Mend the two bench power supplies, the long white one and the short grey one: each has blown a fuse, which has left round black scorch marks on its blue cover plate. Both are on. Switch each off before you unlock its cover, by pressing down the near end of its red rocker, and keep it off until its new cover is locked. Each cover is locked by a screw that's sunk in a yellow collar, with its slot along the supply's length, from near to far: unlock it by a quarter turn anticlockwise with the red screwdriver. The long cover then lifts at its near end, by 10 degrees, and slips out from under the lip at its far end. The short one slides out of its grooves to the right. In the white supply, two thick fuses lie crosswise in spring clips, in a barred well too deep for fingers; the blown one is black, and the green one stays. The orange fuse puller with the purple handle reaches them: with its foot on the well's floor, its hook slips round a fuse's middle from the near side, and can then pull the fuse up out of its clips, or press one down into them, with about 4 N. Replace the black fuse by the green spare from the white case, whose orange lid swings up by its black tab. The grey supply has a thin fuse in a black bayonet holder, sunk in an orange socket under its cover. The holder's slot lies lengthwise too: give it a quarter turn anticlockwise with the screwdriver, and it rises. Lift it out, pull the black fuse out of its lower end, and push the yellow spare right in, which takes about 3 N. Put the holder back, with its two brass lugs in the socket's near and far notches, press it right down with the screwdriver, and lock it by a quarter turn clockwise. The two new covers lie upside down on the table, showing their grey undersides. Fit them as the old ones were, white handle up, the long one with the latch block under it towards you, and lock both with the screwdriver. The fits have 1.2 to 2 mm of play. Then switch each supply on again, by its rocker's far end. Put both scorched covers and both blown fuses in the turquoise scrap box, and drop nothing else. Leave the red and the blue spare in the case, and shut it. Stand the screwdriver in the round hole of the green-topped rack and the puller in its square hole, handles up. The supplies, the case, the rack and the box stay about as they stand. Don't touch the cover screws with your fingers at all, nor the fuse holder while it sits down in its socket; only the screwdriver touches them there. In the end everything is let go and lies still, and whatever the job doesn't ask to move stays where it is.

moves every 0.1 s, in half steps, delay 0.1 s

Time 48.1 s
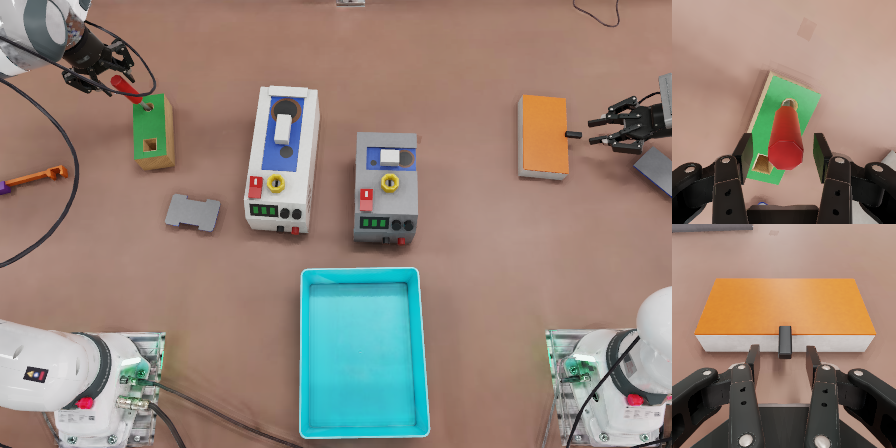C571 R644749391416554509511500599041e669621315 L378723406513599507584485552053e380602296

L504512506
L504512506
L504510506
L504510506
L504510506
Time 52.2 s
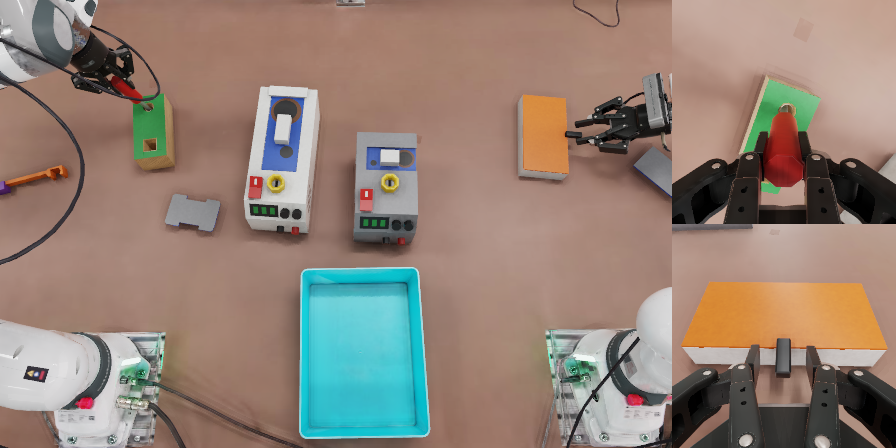C571 R638752393417555508510500600041e668622316 L378726407514599508585484550027e380603297

R496518500
R496518500
R496518500
R496518500
R496516500
R498510500
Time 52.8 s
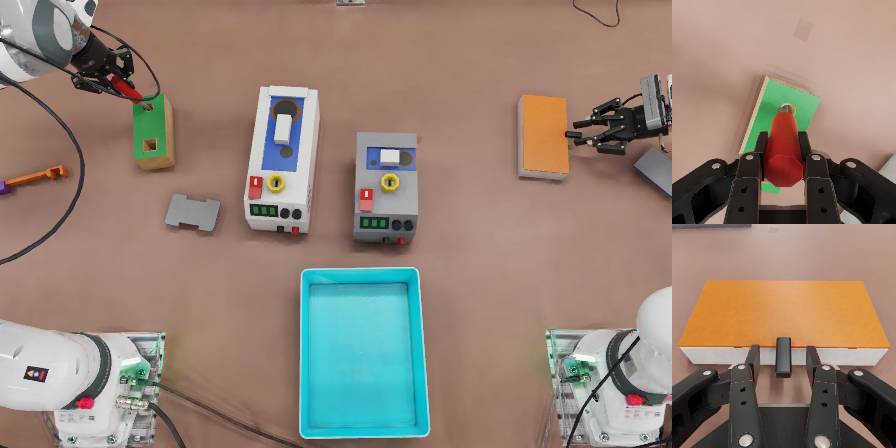C571 R638753392417555509511501599041e669623316 L378726407514599508585484550027e380603297

R500504500500502502460
R500500502502500500460
R500496502502500500460
R500496504502500500476
R498496502500500500485
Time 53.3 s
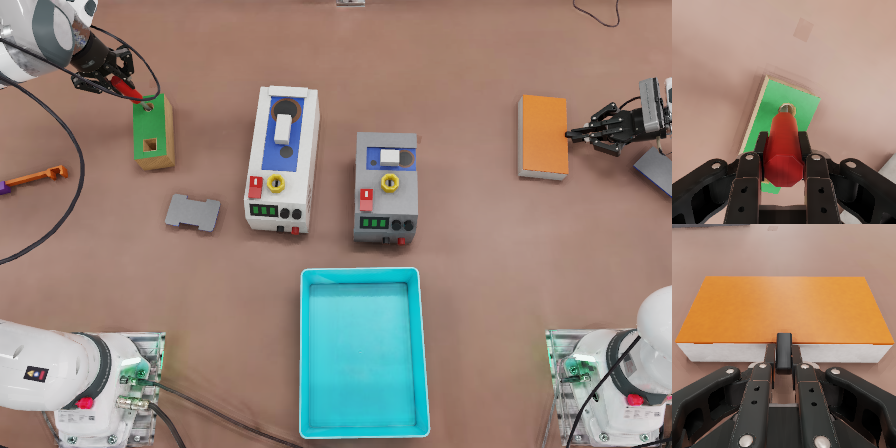C571 R638754392416554509511500599015e670623317 L378726407514599508585484550027e380603297

R498496502500500500485
R498496502500500500485
R498496502
R498496502
R498496502
R498496502
R498496502
R498496502
R498496502
R498496502
R498496502
R500496502
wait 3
R500490500500500492490
R500484500498500486490
R500478498497500480490
R500476494495500474490
R502476488493502470490
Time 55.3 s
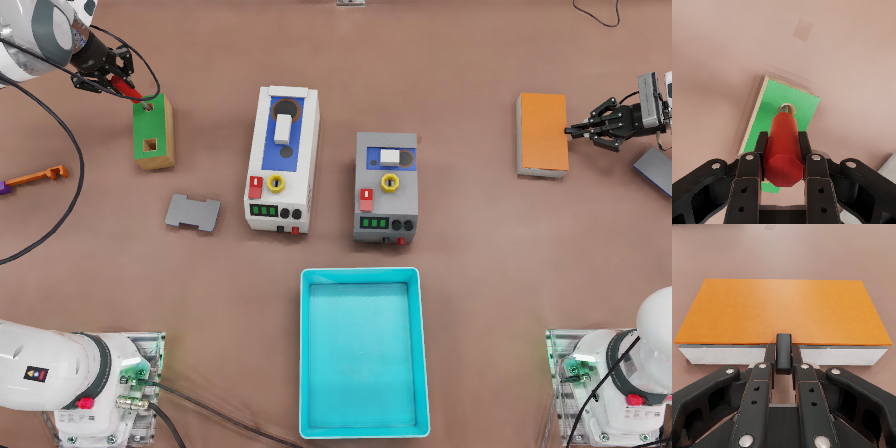C571 R637751395419558510511498599015e666620315 L378726407514599508585484550027e380603297

R503476482491500468490
R505478478491500468490
R507478474489500466490
R507480474489498466490
R507480474489498464490
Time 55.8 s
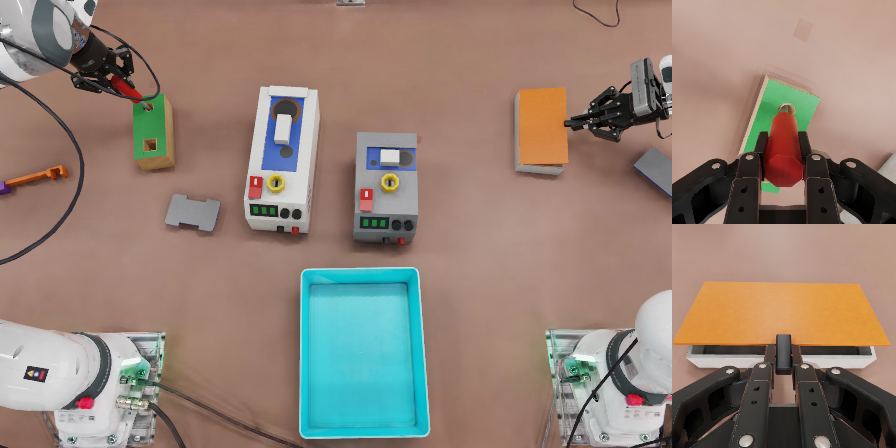C571 R635746396430571510512497599015e658612310 L378726407514599508585484550027e380603297

R505478474489500464490
R505478474489500462490
R503478474489500462490
R503478474489500460490
R503480474489500460490
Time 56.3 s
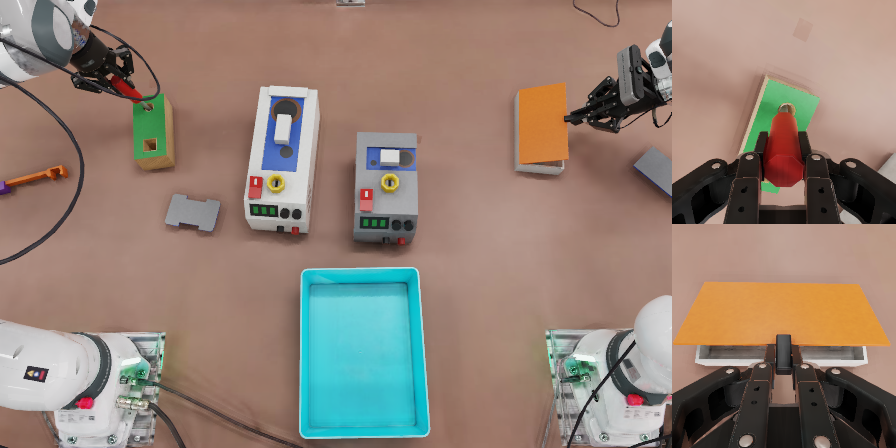C571 R632740396446584508511498599015e650606304 L378726407514599508585484550027e380603297

R501480474489500460490
R501480474489500460490
R501482474489502460490
R499482474491502460490
R499484474491502460490
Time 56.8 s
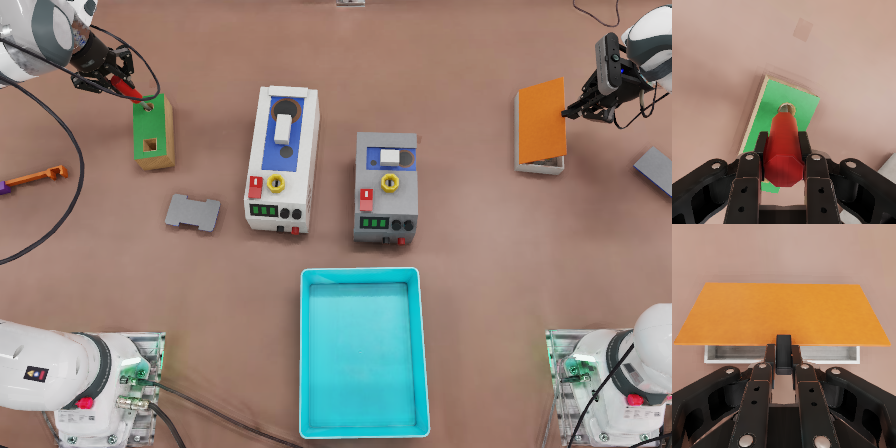C571 R628735397466594505511499599015e643602298 L378726407514599508585484550027e380603297

R499484476491500458490
R499484476491500458490
R497486478491500458490
R497486482491500458490
R496488484491500458490
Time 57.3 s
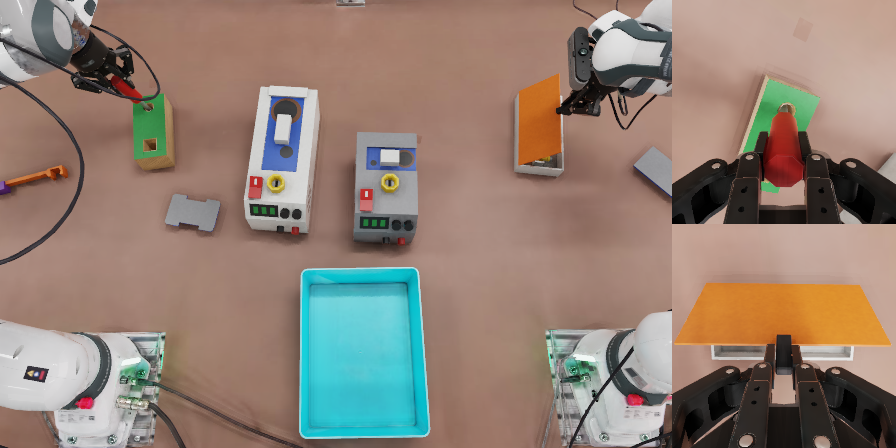C571 R623730396489599503511498599015e638600295 L378726407514599508585484550027e380603297

R496488486491500458490
R496490490491500458490
R496490492491502456490
R496490496491502456490
R496492504491502456490
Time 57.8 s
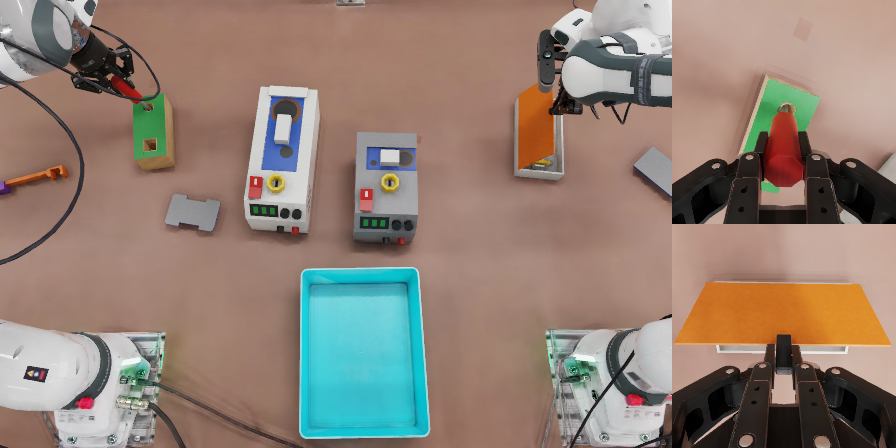C571 R618727394509600500510499599015e635600294 L378726407514599508585484550027e380603297

R496494516493502456490
R497494524493502456490
R495496528495502456490
R495496530495502456490
R495498530497502456490
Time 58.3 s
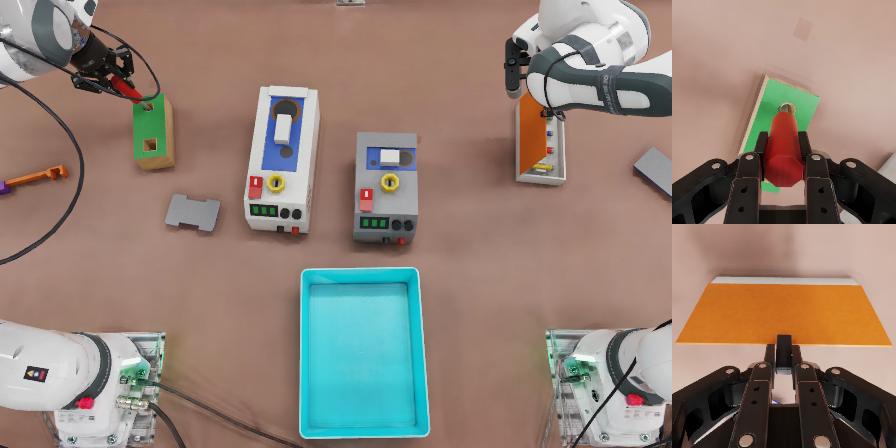C571 R611725392533594495510501599015e629603298 L378726407514599508585484550027e380603297

R495498530497502456490
R497500530497502456490
R497500530497500456490
R497500532497500456490
R497502532499500456490
